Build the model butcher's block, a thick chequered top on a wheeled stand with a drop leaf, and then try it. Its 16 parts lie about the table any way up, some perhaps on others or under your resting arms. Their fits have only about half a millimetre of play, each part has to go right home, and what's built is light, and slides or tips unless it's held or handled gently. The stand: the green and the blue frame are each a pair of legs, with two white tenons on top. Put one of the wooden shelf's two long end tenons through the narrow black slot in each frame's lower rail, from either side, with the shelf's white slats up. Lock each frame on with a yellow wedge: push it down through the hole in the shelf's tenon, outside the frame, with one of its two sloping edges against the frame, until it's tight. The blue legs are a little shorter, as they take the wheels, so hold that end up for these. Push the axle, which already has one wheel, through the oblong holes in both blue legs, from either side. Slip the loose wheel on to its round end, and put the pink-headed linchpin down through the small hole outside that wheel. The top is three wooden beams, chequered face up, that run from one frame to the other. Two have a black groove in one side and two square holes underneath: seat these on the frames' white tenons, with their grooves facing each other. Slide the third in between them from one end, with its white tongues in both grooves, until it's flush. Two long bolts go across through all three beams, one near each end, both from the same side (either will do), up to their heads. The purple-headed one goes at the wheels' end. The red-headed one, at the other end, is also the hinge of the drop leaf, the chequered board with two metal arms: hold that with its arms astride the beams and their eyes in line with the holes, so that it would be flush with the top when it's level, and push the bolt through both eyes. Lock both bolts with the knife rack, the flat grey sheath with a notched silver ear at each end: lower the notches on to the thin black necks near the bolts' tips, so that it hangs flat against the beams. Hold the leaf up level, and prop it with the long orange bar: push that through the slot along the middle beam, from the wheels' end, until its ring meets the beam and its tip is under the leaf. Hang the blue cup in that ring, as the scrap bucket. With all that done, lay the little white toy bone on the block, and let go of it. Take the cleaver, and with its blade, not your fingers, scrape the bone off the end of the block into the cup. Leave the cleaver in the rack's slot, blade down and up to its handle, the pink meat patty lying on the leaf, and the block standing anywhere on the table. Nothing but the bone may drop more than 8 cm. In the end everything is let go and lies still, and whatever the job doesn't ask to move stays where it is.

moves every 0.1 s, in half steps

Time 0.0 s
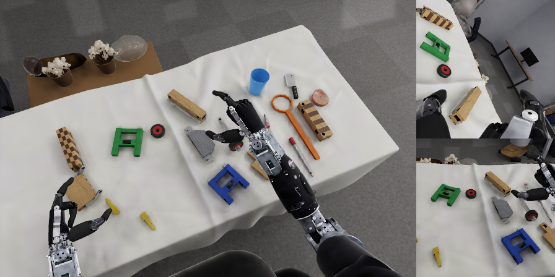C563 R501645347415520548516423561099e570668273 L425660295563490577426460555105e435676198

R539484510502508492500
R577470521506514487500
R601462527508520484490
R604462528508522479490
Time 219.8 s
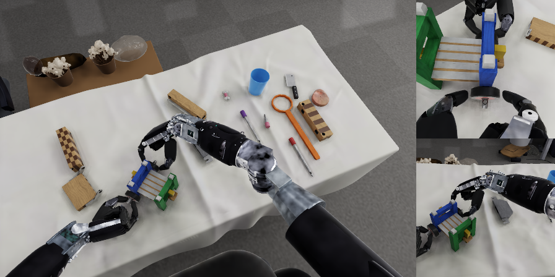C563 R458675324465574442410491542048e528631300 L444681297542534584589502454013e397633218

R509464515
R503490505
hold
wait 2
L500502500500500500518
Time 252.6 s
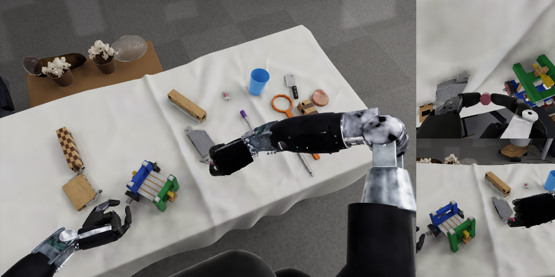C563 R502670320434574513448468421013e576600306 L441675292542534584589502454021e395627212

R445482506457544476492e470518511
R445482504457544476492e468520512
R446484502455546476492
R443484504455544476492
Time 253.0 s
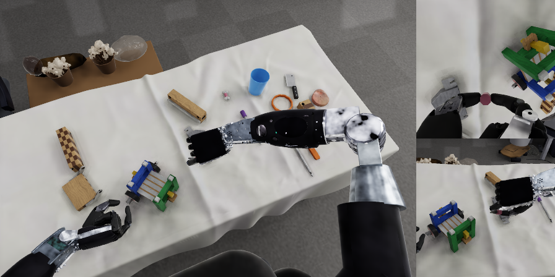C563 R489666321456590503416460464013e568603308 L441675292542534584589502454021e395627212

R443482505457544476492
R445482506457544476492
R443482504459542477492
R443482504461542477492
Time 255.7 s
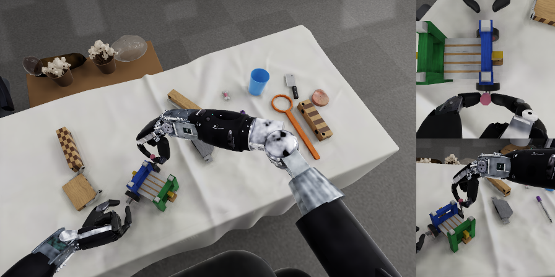C563 R459668323484592465413503549013e534615306 L441675292542534584589502454021e395627212

R497506503
R497508503
R499508504
R499508502
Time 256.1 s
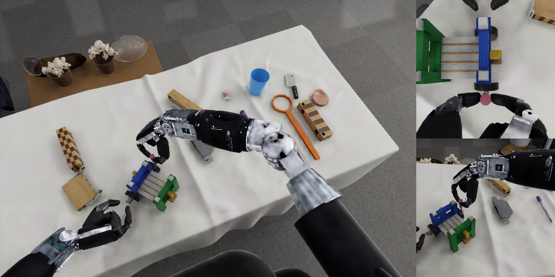C563 R459669324483592465413503549013e533616306 L441675292542534584589502454021e395627212

R500508500
R502508501
R502508501
R502506501
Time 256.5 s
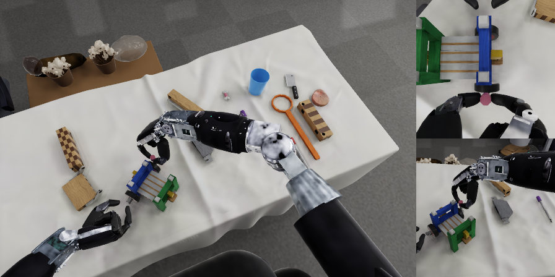C563 R459670324484592465413503549013e533617306 L441675292542534584589502454021e395627212

hold
hold
hold
R500506500
R500510500
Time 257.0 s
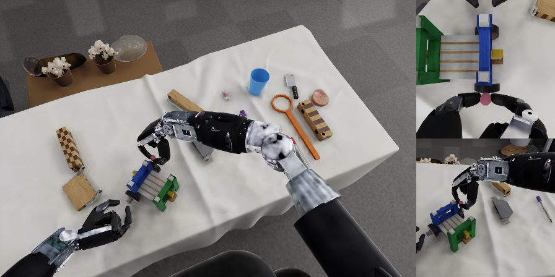C563 R459671324484592465413503549013e533617305 L441675292542534584589502454021e395627212

R500510500
R500510500
R499510502
R499510502
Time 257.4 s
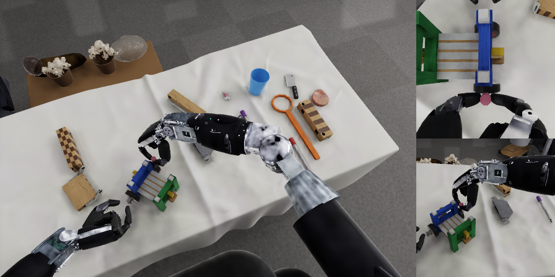C563 R459673324484592465413503549013e533619305 L441675292542534584589502454021e395627212

R500506500
hold
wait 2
R500500500500502500516
R500500500500502500516
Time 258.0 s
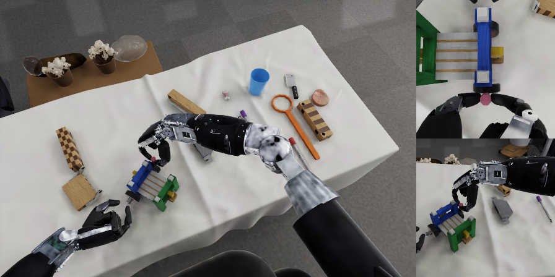C563 R459674324483592466413503550013e533619305 L441675292542534584589502454021e395627212

R500500500500500500511
hold
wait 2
R499490502
R501482504
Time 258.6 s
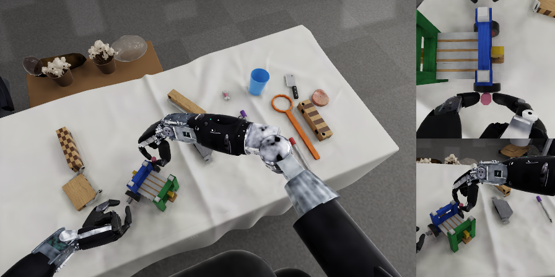C563 R459674324484592466413503550017e533619305 L441675292542534584589502454021e395627212

R502460507
R504442509
R502460509
R499486502
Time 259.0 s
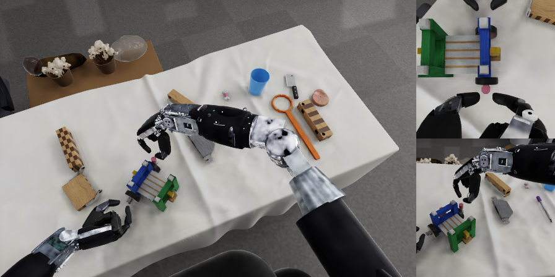C563 R460666326484593466413503550017e535614306 L441675292542534584589502454021e395627212

hold
hold
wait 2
L466498526504482499505
L432494552506464500505
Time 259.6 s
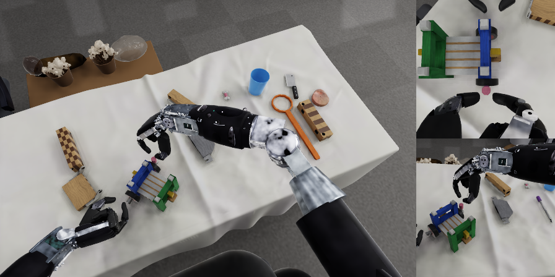C563 R460665325484593466413503550017e535614306 L436674296534533588593503463021e395628212

L417494563509450498508
L414494566511442497508
L417494565511438497510
L417494565511434497509
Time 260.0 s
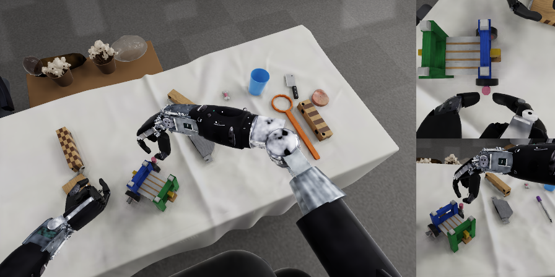C563 R460665325484592466413503550017e535614306 L420673308498526597600503501028e396630214

L419494565509438496510
L420494566509442496508
L435498559509452498508
L449504551507462498506
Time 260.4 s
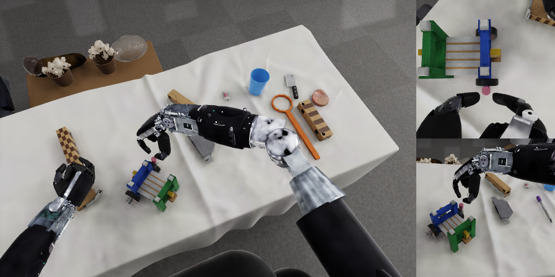C563 R460665325484592466413503550017e535614306 L401672322454520587588500547037e400636223

L469514537504480499505
L487522527
L496514514
L501502504
